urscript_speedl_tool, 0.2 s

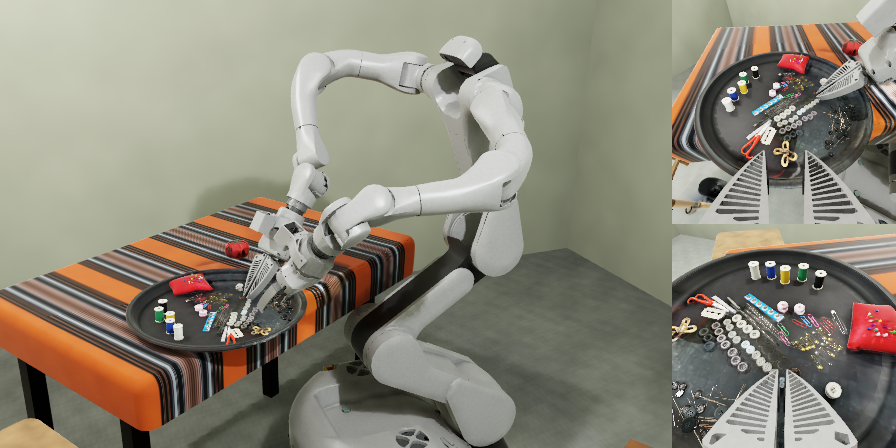R -222 807 1686, -46 80 -39, -65 0 76, 7. L -145 725 1470, -49 74 46, 69 0 73, 47. Camera 826, 0 34 94, 100 0 0

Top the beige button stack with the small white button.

speedl(in_tool([0.003, 0.001, 0.003, 0.01, -0.02, 0.02]), a=5) # right
rq_move(255) # right
speedl(in_tool([0.000, 0.000, 0.000, 0.00, 0.00, 0.00]), a=5) # left
rq_move(152) # left
